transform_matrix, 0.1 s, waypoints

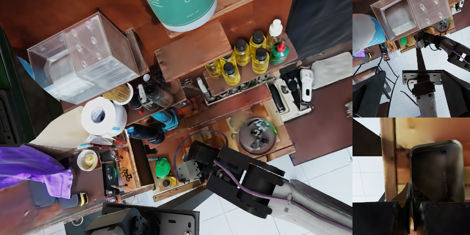R 107 195 77, -24 60 -76, 92 39 1, 1. L 196 278 827, 47 0 -88, -1 -100 0, 87. Camera 147 20 1070, 14 28 -95, 4 -96 -27
right matrix: -0.301 0.922 -0.244 0.107 0.698 0.387 0.602 0.195 0.650 0.011 -0.760 0.077; gripper: 0.001
left matrix: 0.882 -0.008 0.471 0.196 -0.009 -1.000 0.000 0.278 0.471 -0.004 -0.882 0.827; gripper: 0.087

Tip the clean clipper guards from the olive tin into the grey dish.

right matrix: -0.291 0.919 -0.265 0.101 0.675 0.394 0.623 0.190 0.677 0.003 -0.736 0.067; gripper: 0.000
left matrix: 0.882 -0.008 0.471 0.196 -0.009 -1.000 -0.001 0.278 0.471 -0.004 -0.882 0.827
